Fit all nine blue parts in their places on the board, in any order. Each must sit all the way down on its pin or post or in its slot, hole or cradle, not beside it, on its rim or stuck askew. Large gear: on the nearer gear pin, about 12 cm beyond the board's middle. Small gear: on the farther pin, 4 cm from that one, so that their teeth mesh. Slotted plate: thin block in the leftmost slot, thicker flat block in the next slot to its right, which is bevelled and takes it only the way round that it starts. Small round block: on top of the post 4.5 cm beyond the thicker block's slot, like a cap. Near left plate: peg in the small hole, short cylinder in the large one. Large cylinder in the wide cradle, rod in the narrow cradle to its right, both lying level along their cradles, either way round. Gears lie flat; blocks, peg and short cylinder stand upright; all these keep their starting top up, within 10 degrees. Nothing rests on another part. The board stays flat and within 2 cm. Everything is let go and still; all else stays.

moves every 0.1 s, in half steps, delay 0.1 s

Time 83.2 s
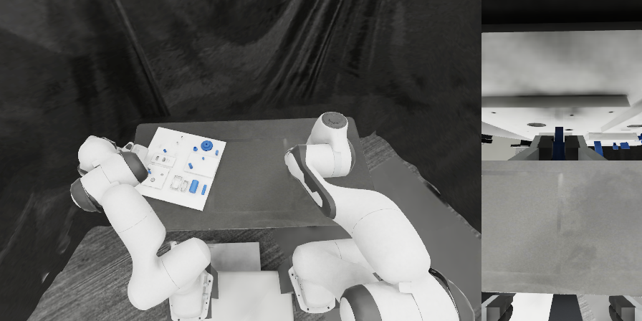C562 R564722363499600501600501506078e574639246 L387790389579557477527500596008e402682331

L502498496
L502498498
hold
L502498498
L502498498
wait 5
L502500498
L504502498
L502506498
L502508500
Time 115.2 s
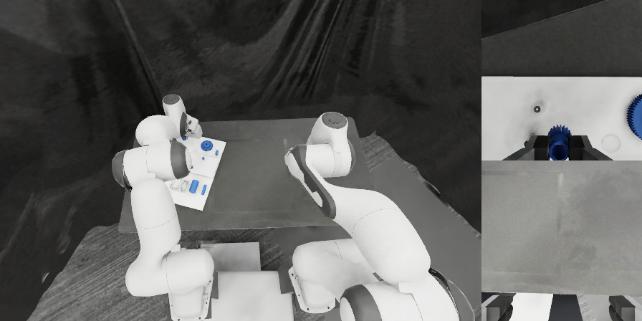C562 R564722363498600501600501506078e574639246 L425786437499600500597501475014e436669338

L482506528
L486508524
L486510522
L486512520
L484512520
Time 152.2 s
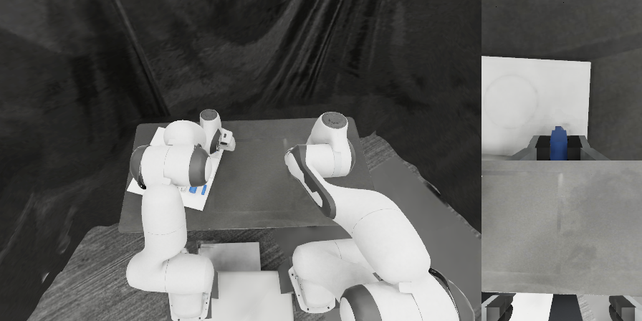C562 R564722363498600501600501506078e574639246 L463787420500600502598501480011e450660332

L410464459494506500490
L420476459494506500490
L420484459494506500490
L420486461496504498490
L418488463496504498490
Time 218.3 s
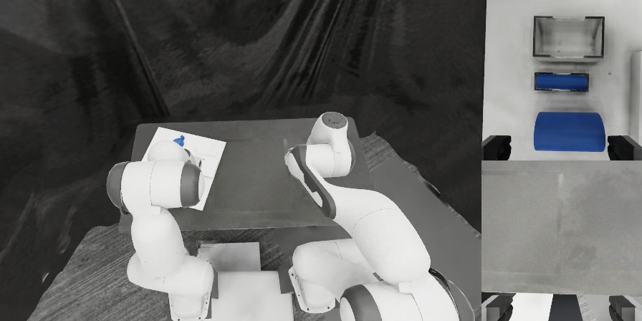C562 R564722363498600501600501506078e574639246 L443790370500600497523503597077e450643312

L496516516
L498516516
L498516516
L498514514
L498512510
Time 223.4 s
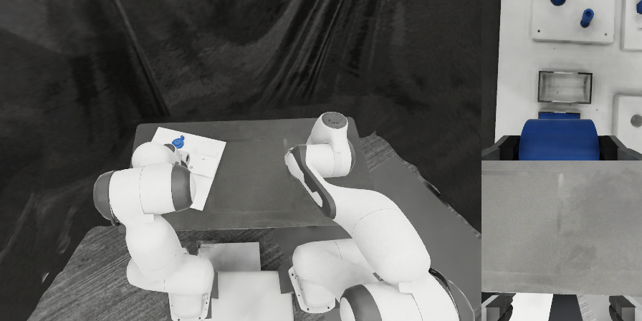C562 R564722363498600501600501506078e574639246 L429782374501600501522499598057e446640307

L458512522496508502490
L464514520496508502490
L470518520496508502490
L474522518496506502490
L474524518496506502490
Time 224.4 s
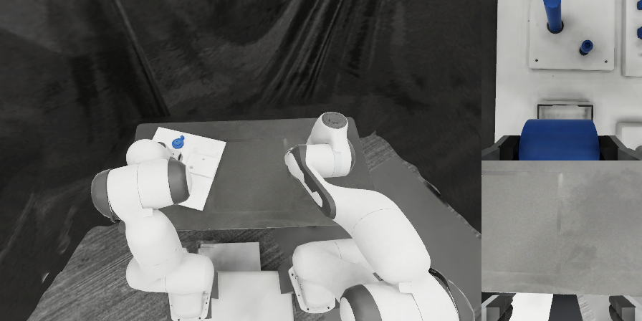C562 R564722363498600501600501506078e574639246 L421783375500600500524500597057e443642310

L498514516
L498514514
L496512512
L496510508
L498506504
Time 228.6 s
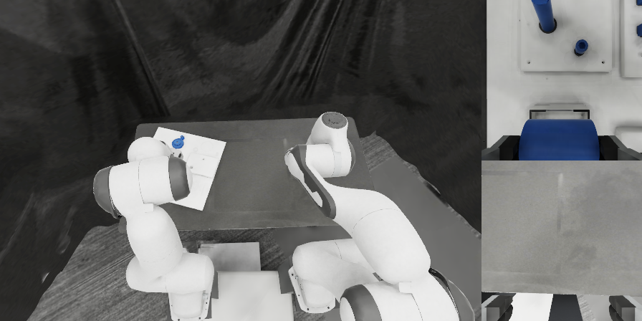C562 R564722363498600501600501506078e574639246 L421785377501600499526501597057e443644313

L500506502
L500506502
L500506502
L500506504
L500504504
L500502504
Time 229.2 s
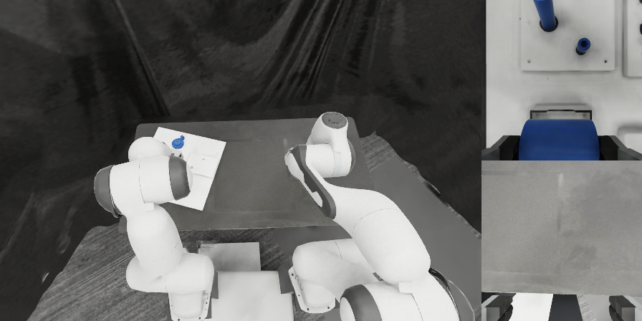C562 R564722363498600501600501506078e574639246 L421786377500600499526501597057e443644313

L500502504
L498500504
L498502504
L498502504
hold
hold
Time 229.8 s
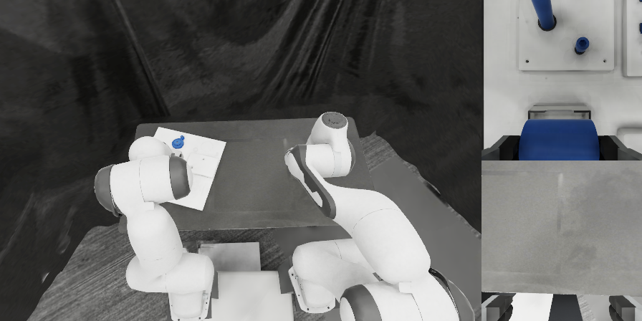C562 R564722363498600501600501506078e574639246 L421786377500600499526501597057e443644314

hold
L500502500
hold
L500502500
L500504500
L500506500
L500508500
L500510500
L500512500
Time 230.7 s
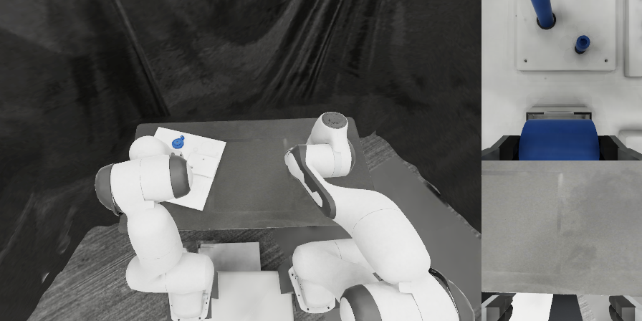C562 R564722363498600501600501506078e574639246 L421788377501600499526501597057e443645315

L500514500
L498516500
L498516502
L498518502
L500518502
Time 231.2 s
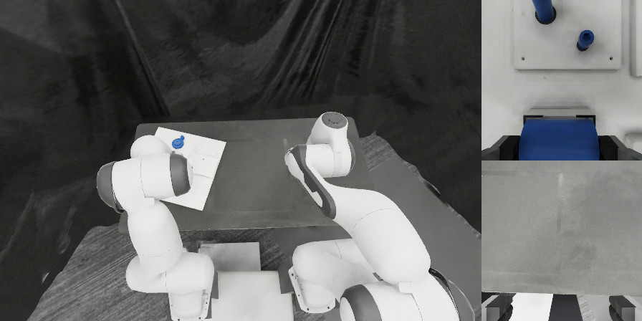C562 R564722363498600501600501506078e574639246 L421791377501600499526501597057e442647317

L500514502
L500510502
L500506502
L500506500
L500506500
L500506500
L500506500
L500506500
L500506500
L500506500
L500502500
L500498500
L500498500500500502521
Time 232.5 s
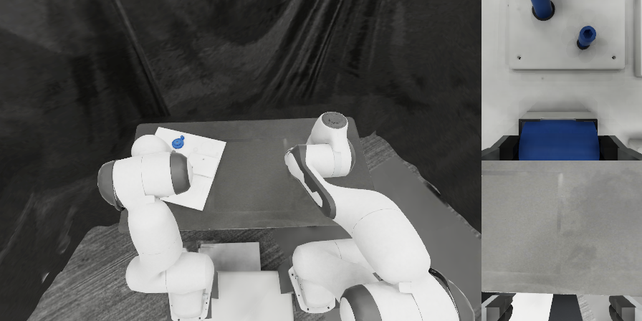C562 R564722363498600501600501506078e574639246 L421792377501600499526501597057e442647318

L500498500500500502521
L500498500500500502520
hold
L500494500
L500494500
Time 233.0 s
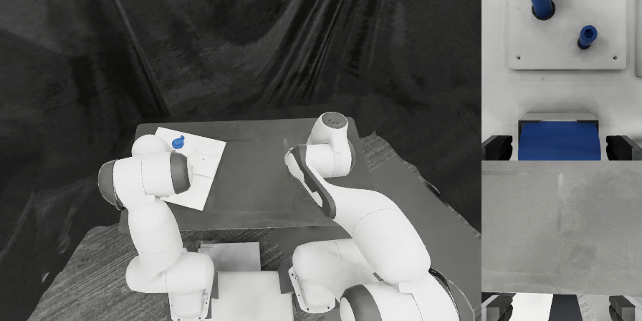C562 R564722363498600501600501506078e574639246 L421792377500600499526501597075e442648319

L500494500
L500494498
L500488494
L502480488
L502466488
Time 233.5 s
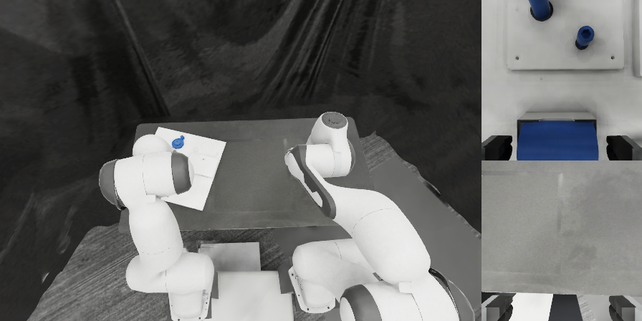C562 R564722363498600501600501506078e574639246 L420791378499600500527500596075e443647317

L504454488
L506434486
L506418484
L508394484
L508378482
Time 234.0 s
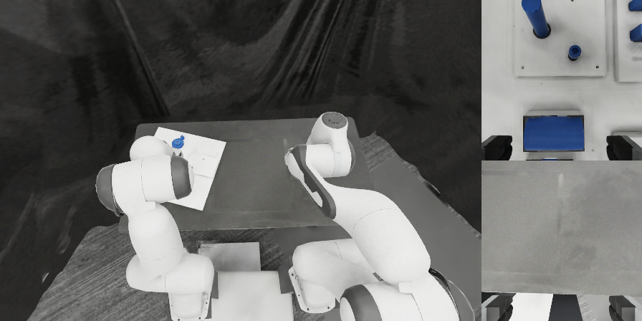C562 R564722363498600501600501506078e574639246 L420782379498600500527500596075e444643311

L508374480
L508376478
L508412476
L508446476
L508476474
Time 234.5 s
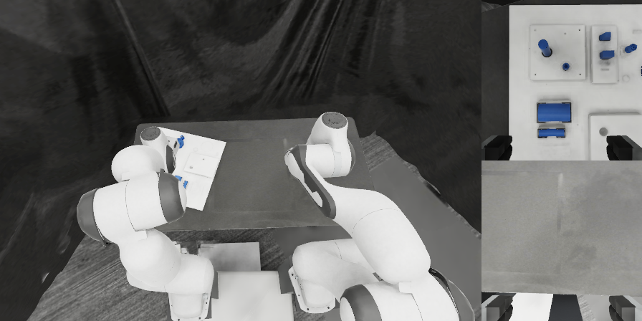C562 R564722363498600501600501506078e574639246 L420763380499600501527499596075e443636296

L508494476
L506500478
L506498480
L504498482
L504496484
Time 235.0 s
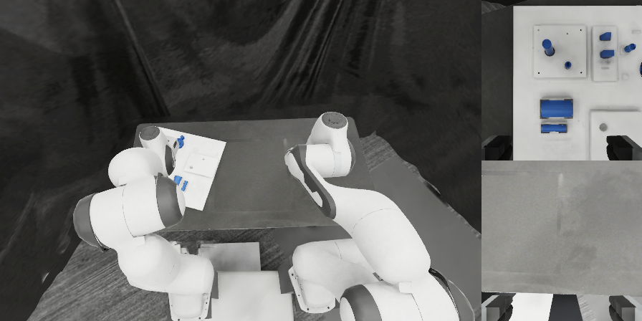C562 R564722363498600501600501506078e574639246 L420763379499600500526500597075e442635293

L502494488
L502494494
L500496496
hold
hold
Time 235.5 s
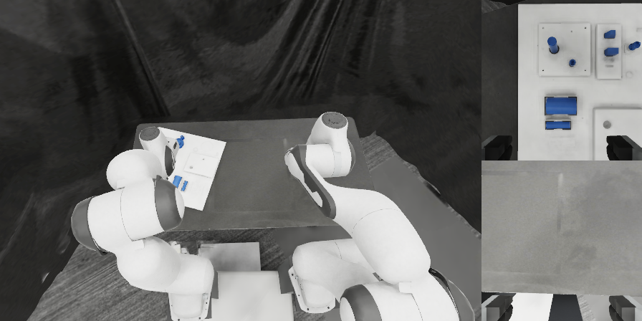C562 R564722363498600501600501506078e574639246 L421762377500600499526501597075e442635292

hold
hold
hold
hold
hold
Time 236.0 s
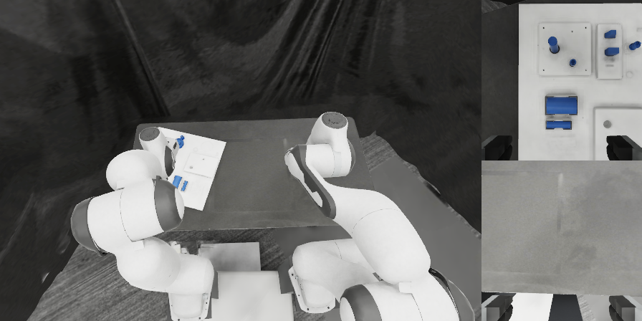C562 R564722363498600501600501506078e574639246 L421762377500600499526501597075e442635291

hold
hold
hold
hold
hold
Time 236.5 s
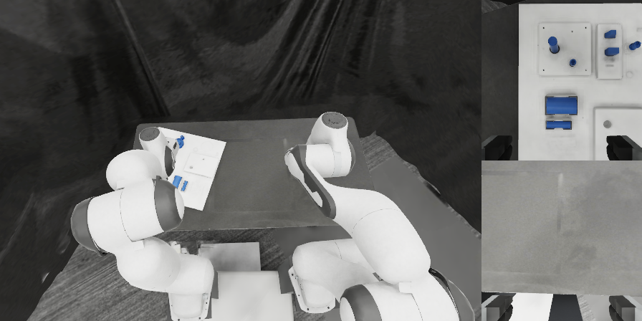C562 R564722363498600501600501506078e574639246 L421762377500600499526501597075e442635291

hold
hold
hold
hold
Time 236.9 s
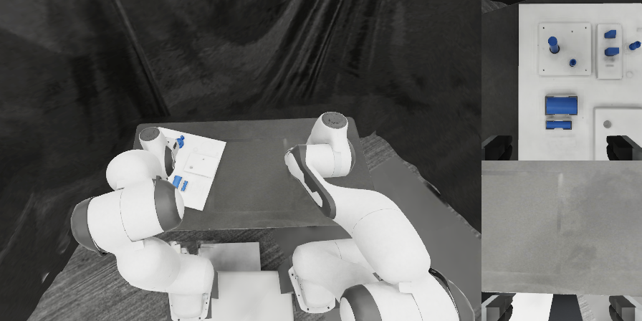C562 R564722363498600501600501506078e574639246 L421762377500600499526501597075e442635291

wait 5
L500500504
L500500504
L500500504
done
